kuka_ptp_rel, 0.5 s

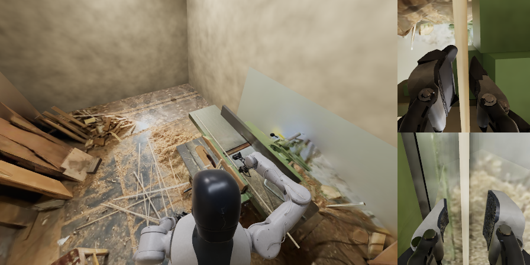R joints 27 -33 -28 -87 10 3 67, 492 -332 31, 19 8 -98, 42 -91 1, 37. L joints 86 -72 -59 -56 -71 29 -29, 275 87 -326, 38 -78 -50, 90 43 2, 10. Camera -103 67 1113, 69 -5 -72, -4 -100 2

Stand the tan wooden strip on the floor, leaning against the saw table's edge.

R: PTP_REL {A1 0.00, A2 -0.01, A3 -0.02, A4 0.02, A5 0.02, A6 -0.05, A7 -0.01}
R: GRIP(37.6)
L: PTP_REL {A1 -1.80, A2 -0.94, A3 0.95, A4 4.76, A5 1.00, A6 -1.16, A7 -2.79}
L: GRIP(0.0)
